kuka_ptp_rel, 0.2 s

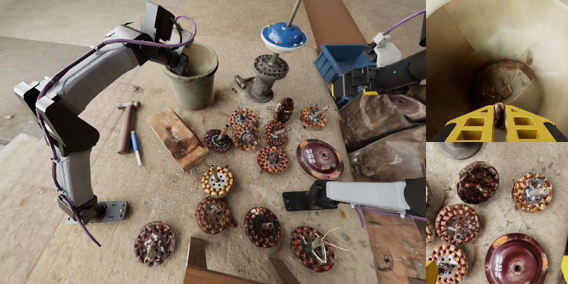R joints -12 78 98 -83 -5 -12, 277 -445 315, 46 -1 -89, 1 -100 1, 93. L joints -34 129 132 -45 -5 7, 507 73 248, 66 -35 -67, -57 -81 -15, 5. Camera -33 -5 617, 45 -5 -89, -5 -100 3

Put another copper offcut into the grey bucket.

L: PTP_REL {A1 0.48, A2 0.71, A3 0.38, A4 -0.05, A5 0.68, A6 -1.17}
L: GRIP(0.0)
